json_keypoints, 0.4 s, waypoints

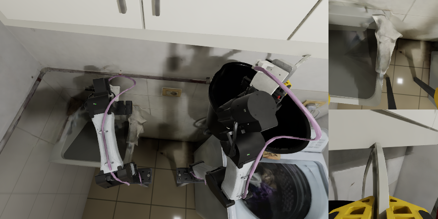R 158 -293 659, 51 -85 8, -84 -49 21, 8. L 274 223 305, 44 0 -90, 1 -100 1, 94. Camera -96 20 988, 47 -2 -88, -2 -100 2
{"right": {"points": [96.3, -190.1, 649.9, 169.7, -285.8, 656.2, 146.4, -299.4, 662.0]}, "left": {"points": [221.5, 223.1, 412.4, 275.0, 165.8, 305.1, 273.4, 280.2, 304.2]}}

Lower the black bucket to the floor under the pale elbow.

{"right": {"points": [112.2, -169.0, 632.4, 215.5, -230.7, 628.7, 204.4, -246.4, 634.2]}, "left": {"points": [221.4, 223.1, 412.5, 275.0, 165.8, 305.2, 273.4, 280.1, 304.3]}}
